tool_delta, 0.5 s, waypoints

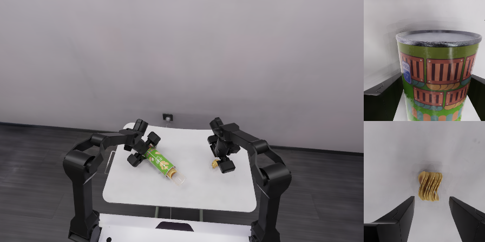R 187 818 406, 1 100 -1, 27 -1 -96, 42. L -156 859 465, 27 94 21, 65 -34 68, 65. Camera 890, 1 78 62, 100 -1 0

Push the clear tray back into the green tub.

R383549518526496460501 L500500500500500500493
